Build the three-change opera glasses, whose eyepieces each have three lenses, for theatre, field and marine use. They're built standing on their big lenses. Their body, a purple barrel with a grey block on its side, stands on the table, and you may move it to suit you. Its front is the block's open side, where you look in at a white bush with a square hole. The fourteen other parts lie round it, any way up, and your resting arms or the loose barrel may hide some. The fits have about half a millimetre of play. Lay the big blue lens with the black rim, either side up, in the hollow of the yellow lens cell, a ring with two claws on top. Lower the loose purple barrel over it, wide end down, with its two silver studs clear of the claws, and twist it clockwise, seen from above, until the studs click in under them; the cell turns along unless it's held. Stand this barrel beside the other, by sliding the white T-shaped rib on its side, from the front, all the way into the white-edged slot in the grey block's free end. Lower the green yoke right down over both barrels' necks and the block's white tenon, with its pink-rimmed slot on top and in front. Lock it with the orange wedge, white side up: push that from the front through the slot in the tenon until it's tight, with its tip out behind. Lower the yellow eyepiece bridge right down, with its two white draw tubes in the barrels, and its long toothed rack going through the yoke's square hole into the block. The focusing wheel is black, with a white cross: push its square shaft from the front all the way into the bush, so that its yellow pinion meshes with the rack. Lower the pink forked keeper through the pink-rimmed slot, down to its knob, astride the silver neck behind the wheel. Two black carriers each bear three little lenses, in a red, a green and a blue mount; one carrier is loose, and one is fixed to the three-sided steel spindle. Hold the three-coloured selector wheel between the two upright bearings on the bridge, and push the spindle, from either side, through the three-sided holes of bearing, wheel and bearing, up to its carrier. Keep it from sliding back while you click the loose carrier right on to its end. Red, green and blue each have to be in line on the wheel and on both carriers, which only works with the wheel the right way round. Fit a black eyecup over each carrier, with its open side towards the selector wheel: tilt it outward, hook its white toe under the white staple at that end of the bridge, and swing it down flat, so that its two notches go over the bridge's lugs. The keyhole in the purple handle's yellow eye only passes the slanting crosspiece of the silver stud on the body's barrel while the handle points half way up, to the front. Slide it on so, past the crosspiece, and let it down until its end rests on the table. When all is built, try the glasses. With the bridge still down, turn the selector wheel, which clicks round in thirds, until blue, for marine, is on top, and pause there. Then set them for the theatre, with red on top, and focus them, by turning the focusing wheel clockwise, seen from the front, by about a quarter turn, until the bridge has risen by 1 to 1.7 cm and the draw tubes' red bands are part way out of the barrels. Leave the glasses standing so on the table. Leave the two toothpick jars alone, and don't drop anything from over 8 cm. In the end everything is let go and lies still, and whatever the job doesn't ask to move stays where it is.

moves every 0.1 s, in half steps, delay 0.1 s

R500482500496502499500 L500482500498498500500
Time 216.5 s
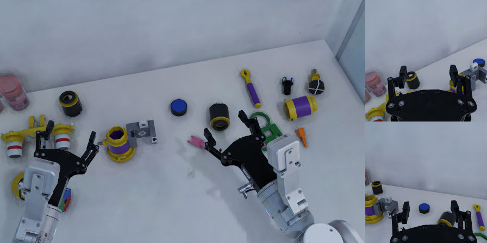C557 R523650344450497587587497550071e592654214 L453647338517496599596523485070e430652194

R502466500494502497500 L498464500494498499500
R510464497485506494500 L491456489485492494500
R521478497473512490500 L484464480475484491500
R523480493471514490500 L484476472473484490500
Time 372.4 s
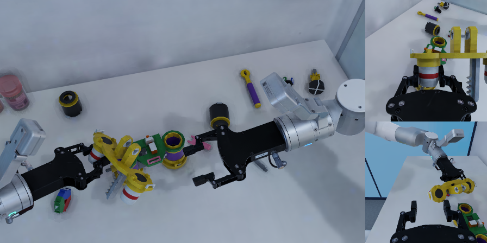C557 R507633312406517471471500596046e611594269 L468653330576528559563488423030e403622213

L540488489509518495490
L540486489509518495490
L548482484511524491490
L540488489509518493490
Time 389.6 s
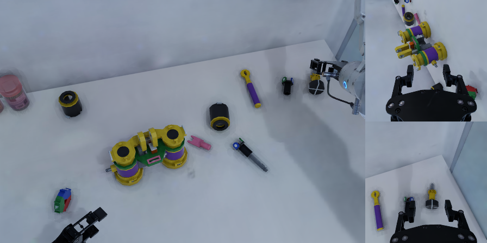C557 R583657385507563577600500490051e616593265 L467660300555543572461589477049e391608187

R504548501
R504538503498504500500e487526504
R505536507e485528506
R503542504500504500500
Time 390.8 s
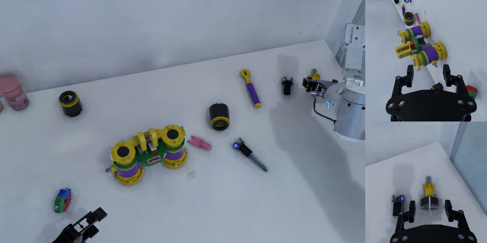C557 R585673388512563577599500485051e609601269 L467660300555543572461589477049e391608187

R500508502
hold
hold
hold
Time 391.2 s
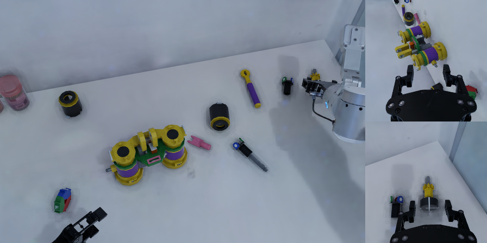C557 R585674388512563577599500485051e607603269 L467660300555543572461589477049e391608187

hold
R499516506
R501526510
R501526508
R503522506
R501518506
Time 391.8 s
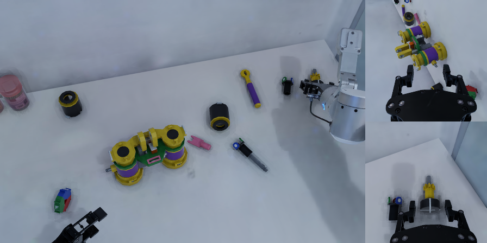C557 R585678390512563577599501485051e605604270 L467660300555543572461589477049e391608187

R501516506
R501512506
R501512506
R501510504
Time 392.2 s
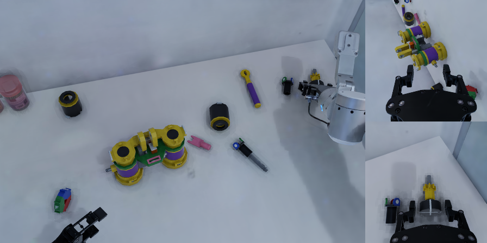C557 R585681391512563577599500485051e603606271 L467660300555543572461589477049e391608187

R501510504
R501510504
R500506502500500500460
R500502500500500500460
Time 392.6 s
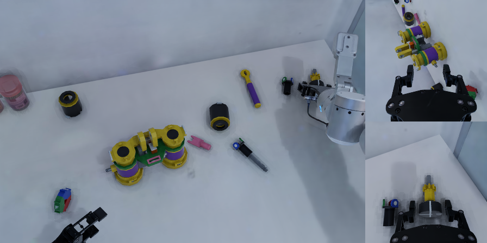C557 R585683392512563577599500485039e601606272 L467660300555543572461589477049e391608187

R500500500500500500461
R500500500500500500465
R502500500500500500465
R500500500500500500465
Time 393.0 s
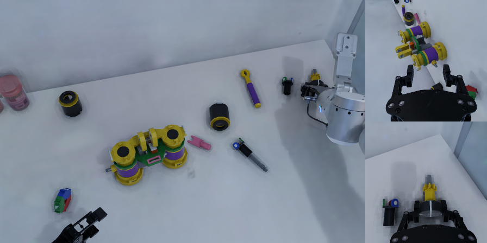C557 R585683391512563577599500485036e603605271 L467660300555544571462589474049e392609188

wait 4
R500478498 L500500512487496492500
R498458498500498500490 L501500526476492483500
R487452478502494500490 L500492534478492483500
R477458457504492501490 L500494532482494486500
R472468452504492503490 L501494526485494488500
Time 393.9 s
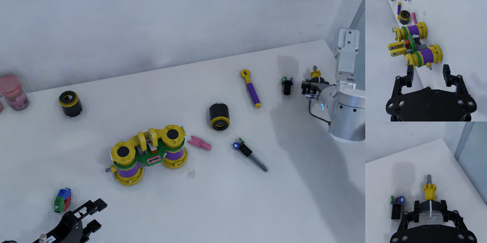C557 R581675385508562578599501489036e609603268 L467660305556549567475587458049e393611192

R473480448504492501490 L501496524483494488505
R469490442504492501490 L501496524483494488505
R466498435502492500490 L501496526483494488500
R481500459 L502496516491496493500
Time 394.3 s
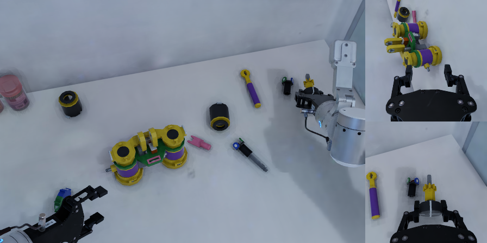C557 R575673375504560580600501494036e616601264 L467661309558552563483583447053e394613196

R479500459500494500490 L500494518491496493500
R473498448502492500490 L501498520485496488500
R464500435502490500490e526506471 L501496526484494486500
R481502459e517508480 L500496516489496492500
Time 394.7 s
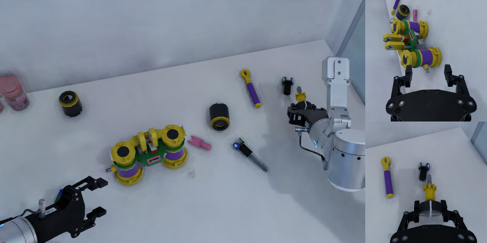C557 R569673365500559580600501500036e620600260 L468661312560553560492578438053e395615200

R477502461500496502490 L500496518491496493505
R468498451502494500490 L501496520485494488505
R455498440502490500490 L501496524483494488500
R475502460500494500490 L500496518491496493500
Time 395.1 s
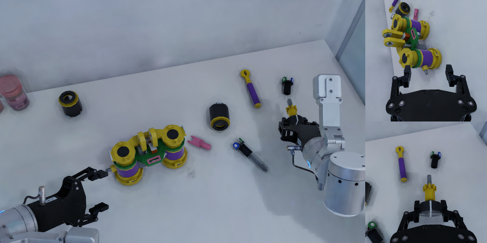C557 R562673356496559581600501504036e622601257 L468661316562555556499572430058e397616205

R472502464502494500490 L500496518489496492500
R463498457504494501490 L501498520483496488500
R449502443500490500490 L501494526483494488500
R470502464 L500496518491496493500
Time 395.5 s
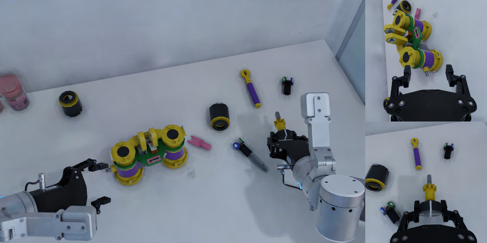C557 R553673347491558581599501510036e623602256 L468661320564556552507563423058e399618210

R468500468502494502490 L500496518491496491500
R457498460504494501490 L502498518483494488500
R444502450502492500490 L501496524481494487500
R460502467500494502490e494518499 L502494518491498493500
